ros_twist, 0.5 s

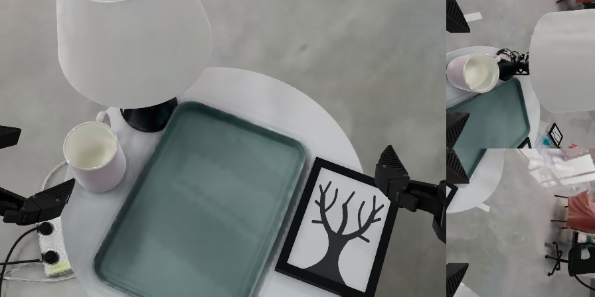R 479 -239 215, 80 11 -59, 15 -99 2, 108. L 447 256 143, 62 -46 -64, -59 -81 0, 108. Camera 155 -9 849, 42 4 -91, 10 -100 0

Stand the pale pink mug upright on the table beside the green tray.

finished: true
